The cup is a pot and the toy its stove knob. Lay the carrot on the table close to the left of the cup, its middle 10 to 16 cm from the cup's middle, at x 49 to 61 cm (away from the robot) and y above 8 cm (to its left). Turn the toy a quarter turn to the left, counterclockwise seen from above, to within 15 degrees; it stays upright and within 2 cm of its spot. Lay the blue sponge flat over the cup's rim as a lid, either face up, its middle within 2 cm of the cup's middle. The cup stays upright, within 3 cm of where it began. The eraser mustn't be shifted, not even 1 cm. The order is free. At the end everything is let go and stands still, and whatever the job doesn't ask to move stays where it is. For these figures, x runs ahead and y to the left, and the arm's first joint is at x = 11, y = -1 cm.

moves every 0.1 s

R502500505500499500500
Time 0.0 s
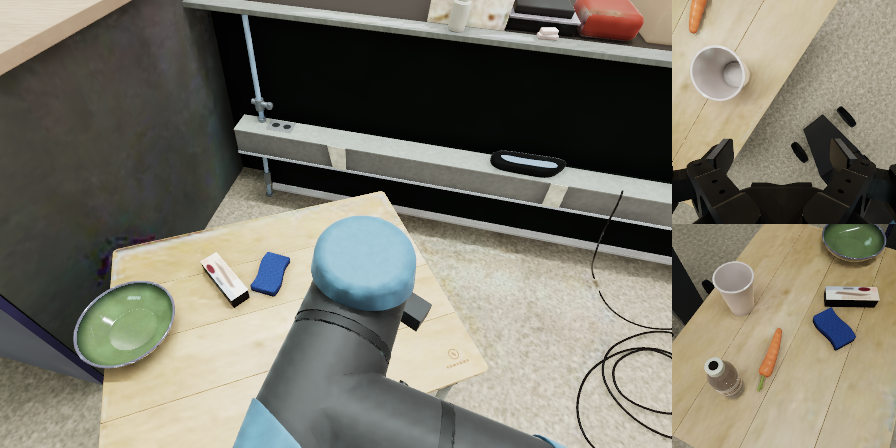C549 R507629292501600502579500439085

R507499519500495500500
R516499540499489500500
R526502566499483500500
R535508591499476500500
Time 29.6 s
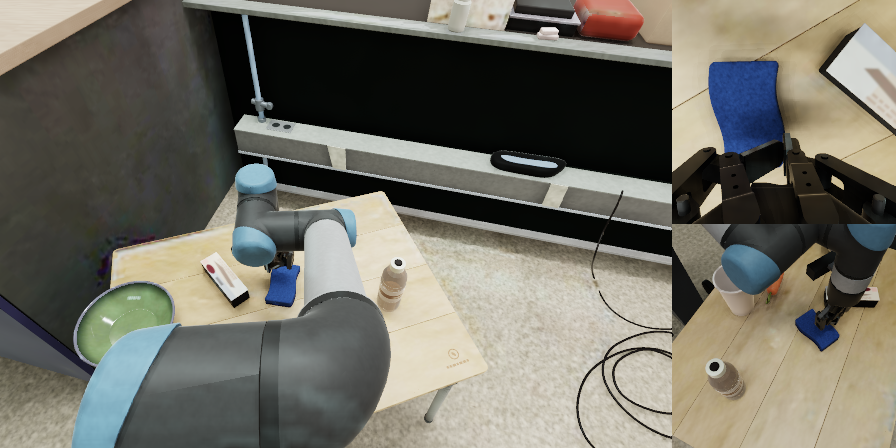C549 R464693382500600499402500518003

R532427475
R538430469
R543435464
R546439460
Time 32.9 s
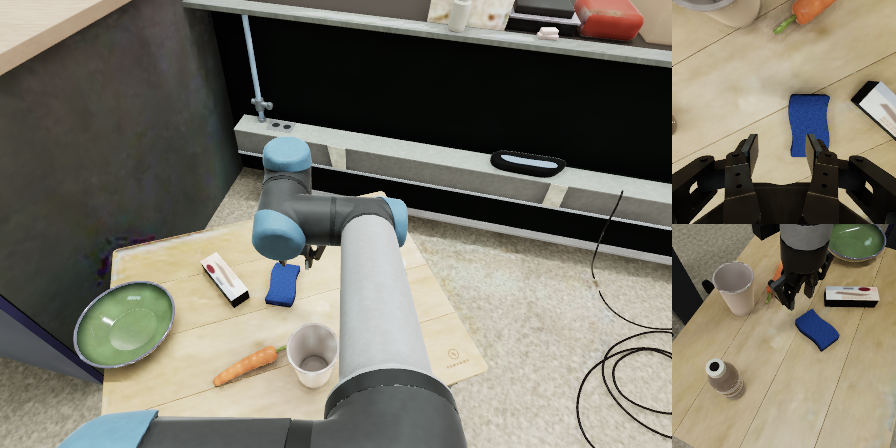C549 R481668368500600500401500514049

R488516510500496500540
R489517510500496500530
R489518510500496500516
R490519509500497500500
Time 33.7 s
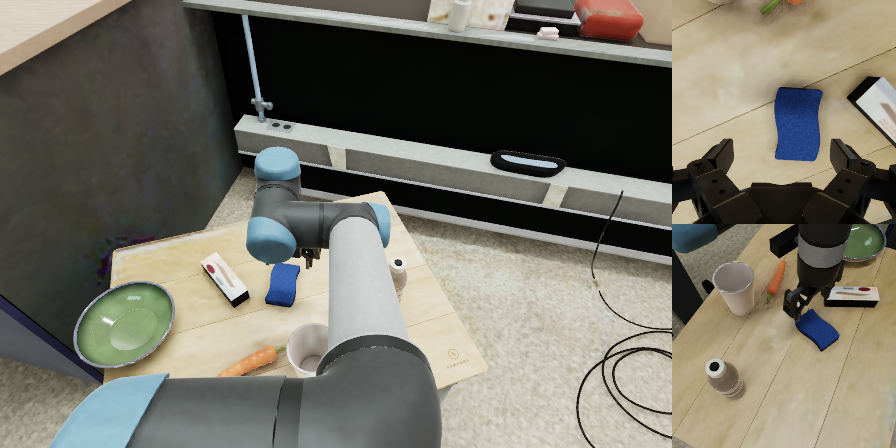C549 R476677372500600500400500509085

R490521509500497500500
R492516507
R493516506
R495516504500498499500
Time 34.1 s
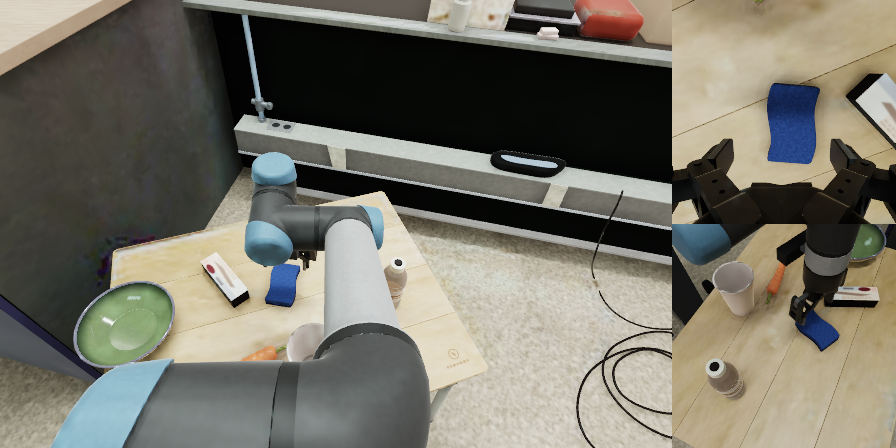C549 R474681374500600500400500507085

R495516504
R496517503
R496516503
R497515503500499500500
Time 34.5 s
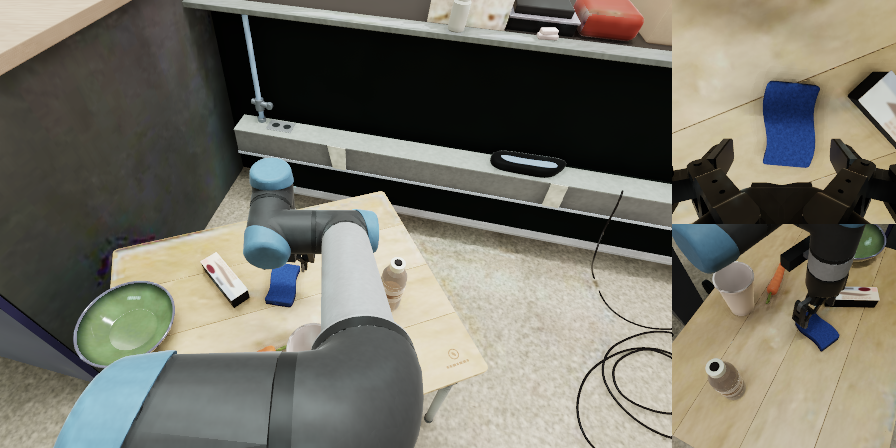C549 R473685375500600500400501506085

R497514502
R498513501
R498512501500499500500
R498512500
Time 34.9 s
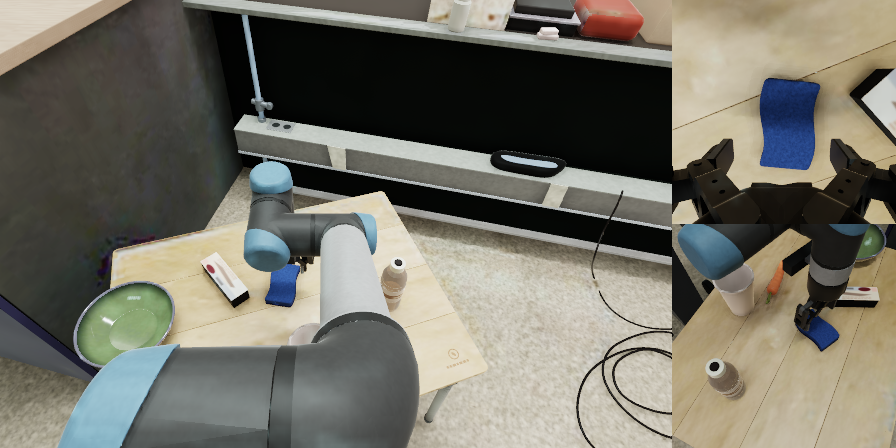C549 R472688376500600500400500505085

R498511500
R498511499
R498510499
R498509499
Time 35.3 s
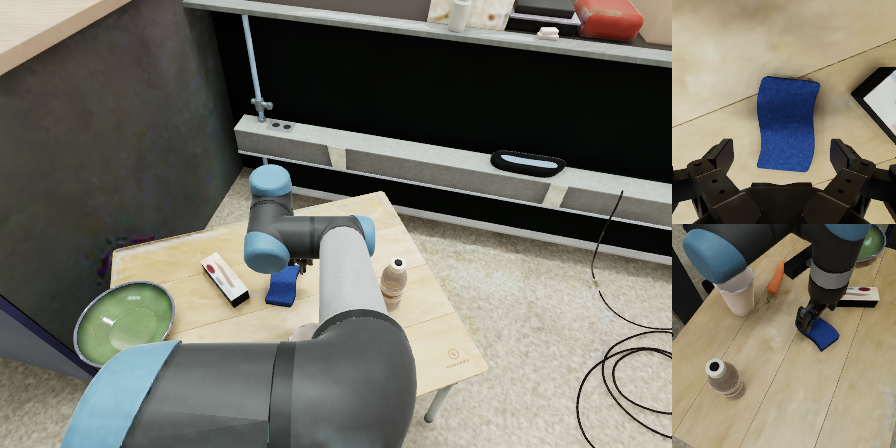C549 R472689377500600500400500505085

R498508499500499500500
R499508498
R499507498
R500507498
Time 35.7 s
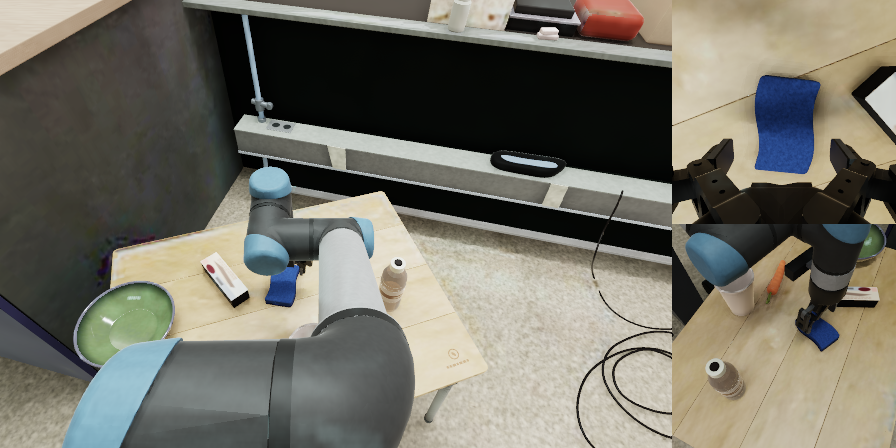C549 R472691377500600501400500504085

R500507498
R500507498
R500507498
R499506498
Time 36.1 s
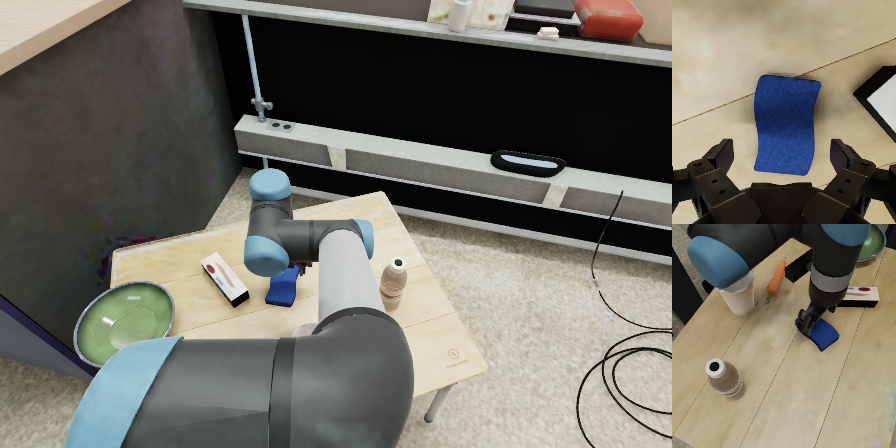C549 R472692377500600501400500504085

R499506497
R499506497
R500507497
R500507498
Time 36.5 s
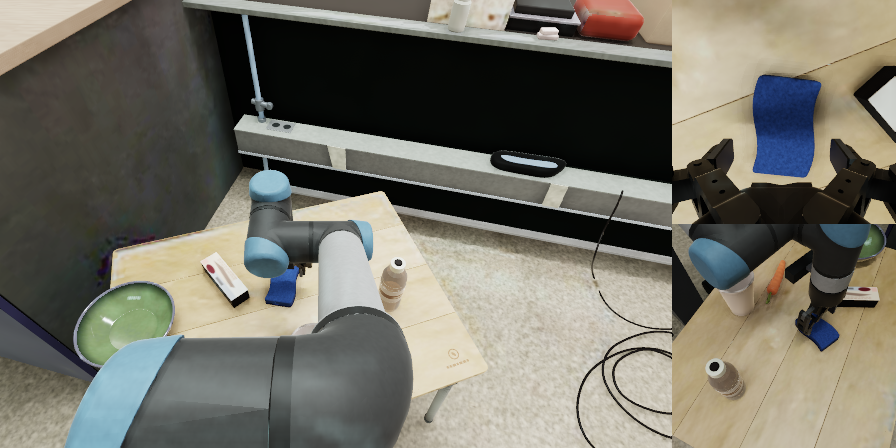C549 R471693377500600501400500504085

R500506498
R500505498
R500504497
R500503497
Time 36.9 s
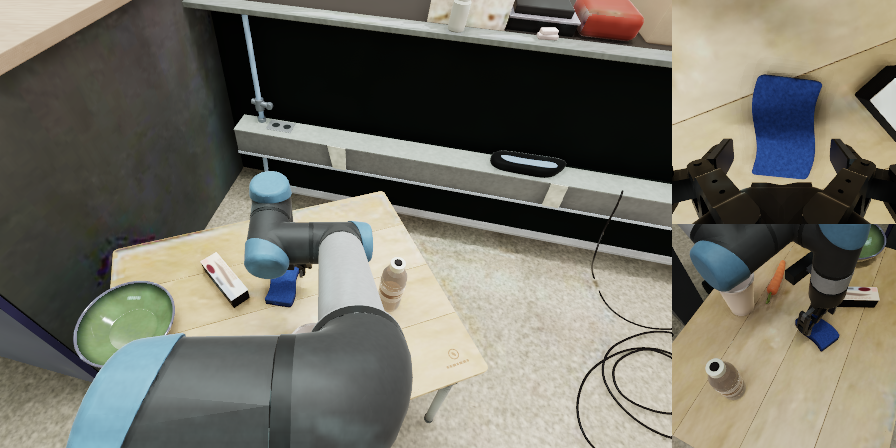C549 R471694377500600501400500504085

R500502497
R500502498
hold
hold
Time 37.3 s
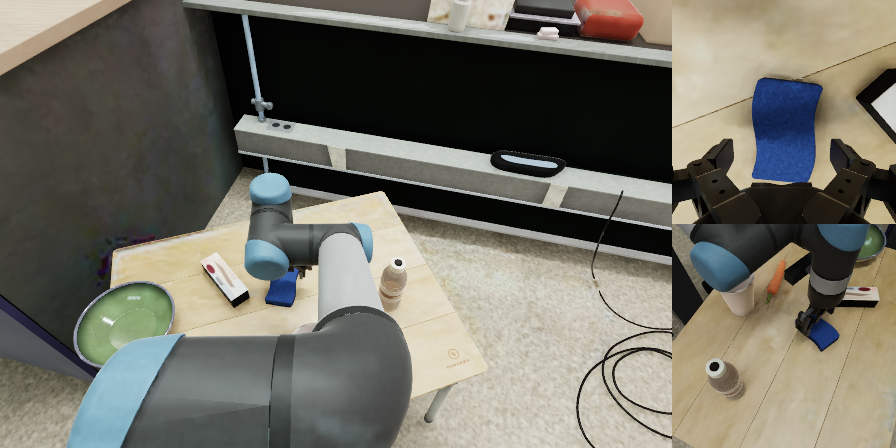C549 R471695376500600500400500504085

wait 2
R499505501
R499511501
R499517501500499501500
R499521500
R498523500
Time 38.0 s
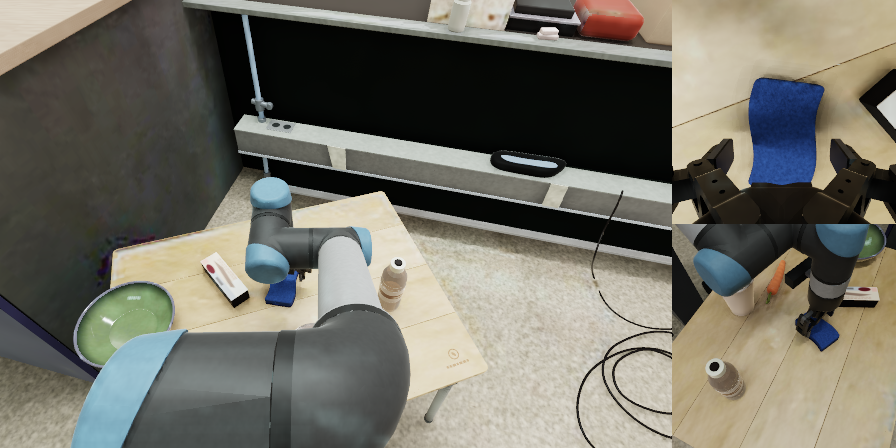C549 R471697377500600500400500504085

R499519500
R499516500
R500514500
R500511500
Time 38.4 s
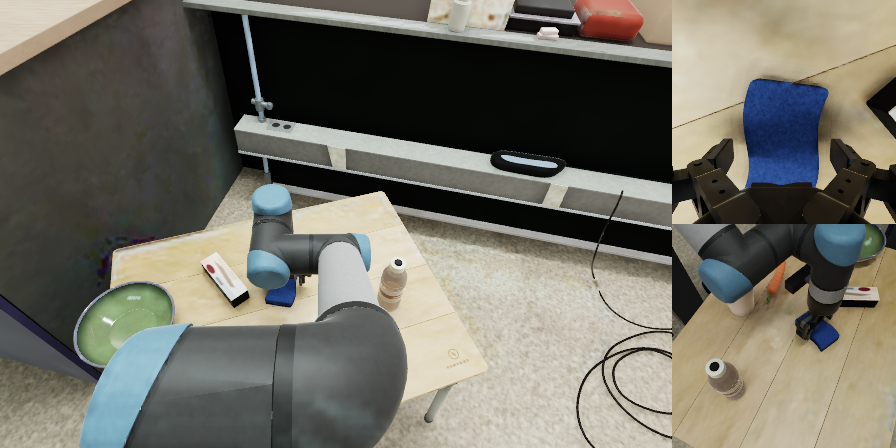C549 R471702377500600500400500503085

R500508500
R500505500499500500460
R500503500499500500460
R500502500500500500460
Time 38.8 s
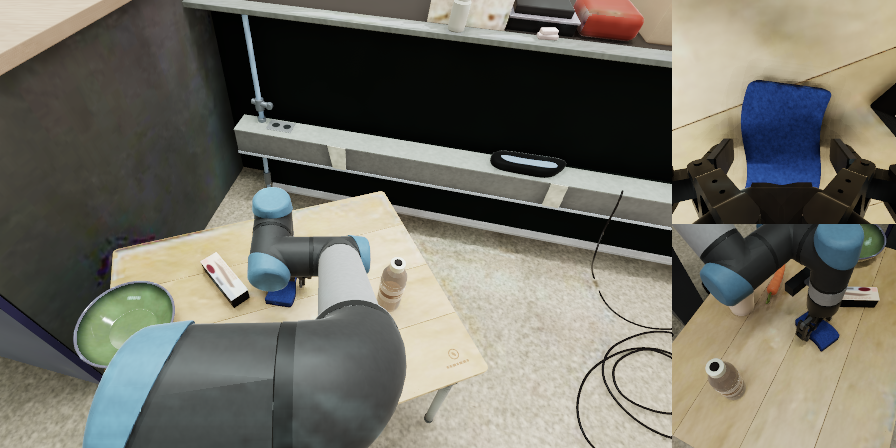C549 R471704376500600500400500503077

hold
R500499502500500500460
R500499501500500500460
R500499501500500500460
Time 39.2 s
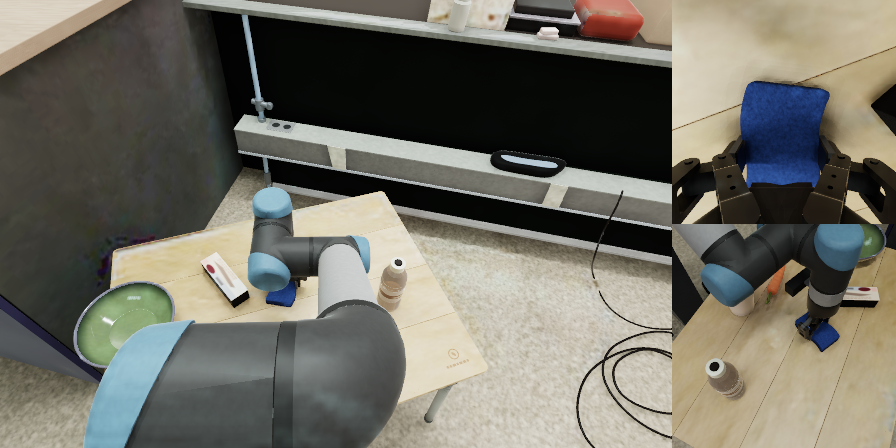C549 R471704376500600500400500503058

R500499501500500500460
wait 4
R500488500
R500476500
R502458496
R503441492
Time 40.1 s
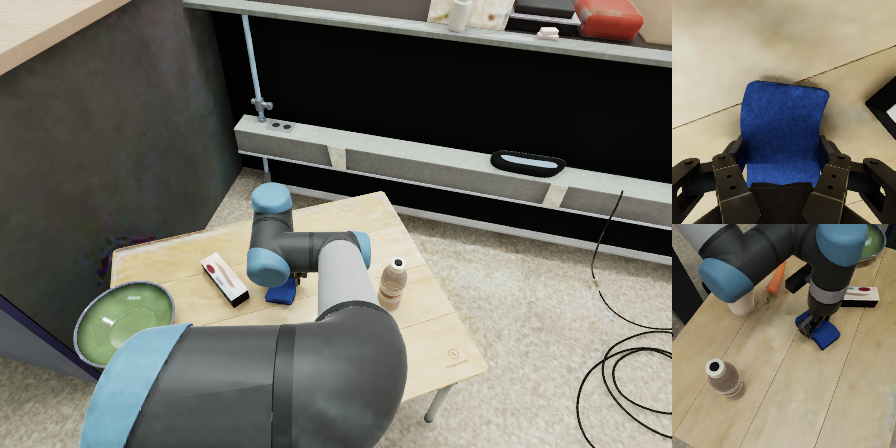C549 R471700376500600499400500503058

R507432482
R511428474
R516430464
R519434456
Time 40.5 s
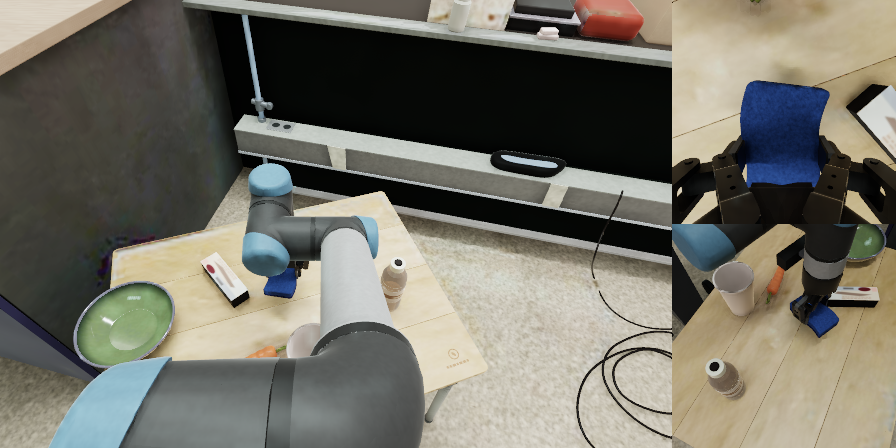C549 R472686372500600499400500503058

R522439449
R524443444
R523450444
R523455445
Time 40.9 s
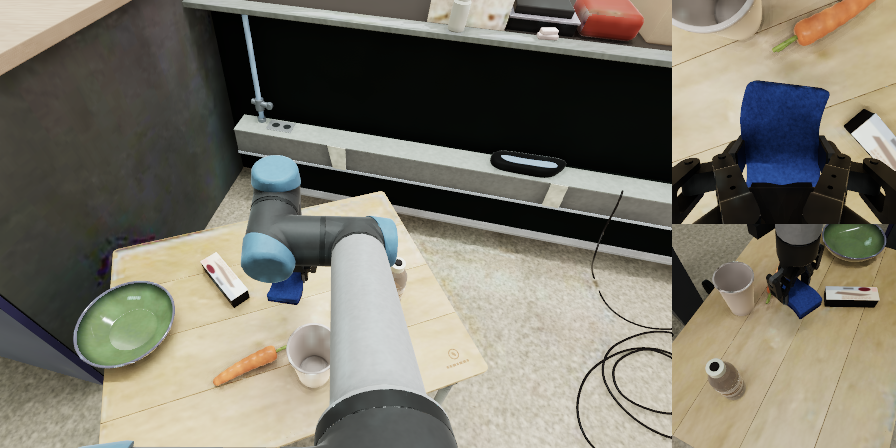C549 R478670359500600500400500503058

R517468459
R512479472
R507488483
R504494491
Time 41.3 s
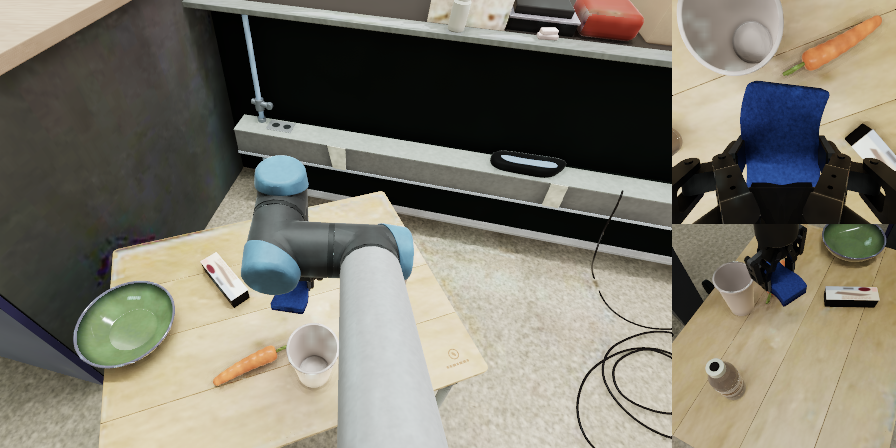C549 R481664351500600500400500503058

R502497495
R502498497
hold
hold
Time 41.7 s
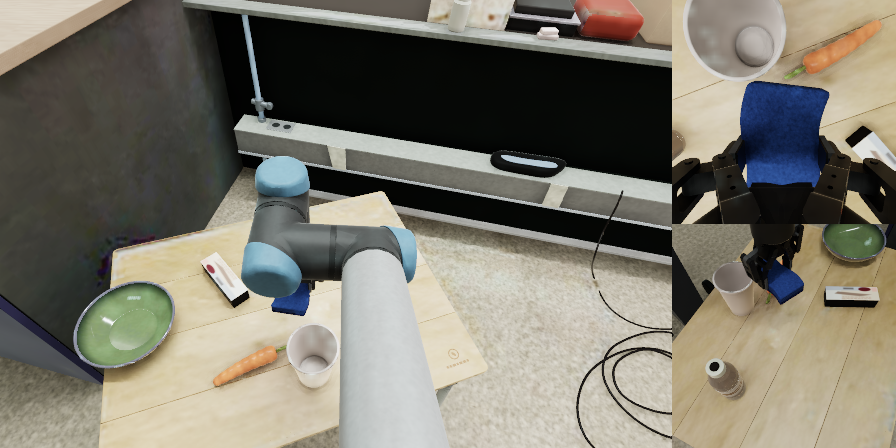C549 R482663350500600500400500503058

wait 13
R503500492
R513502472
R524505446
R533509422
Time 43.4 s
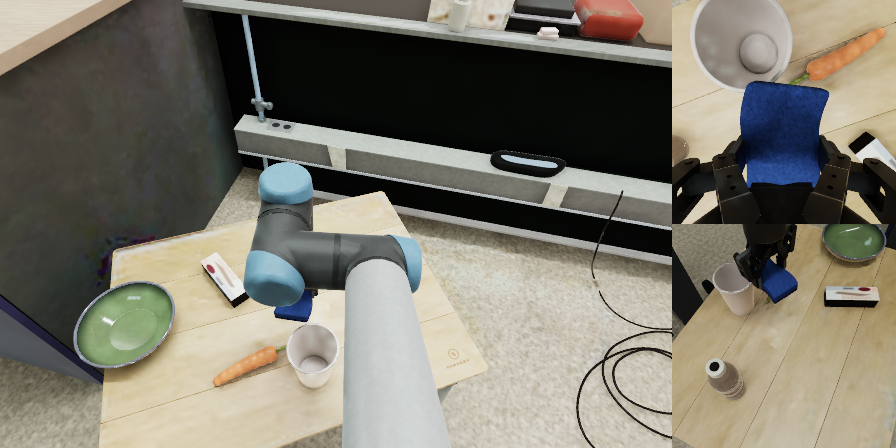C549 R484664345500600500400500503058

R535512411
R529513420
R520510441
R512507463
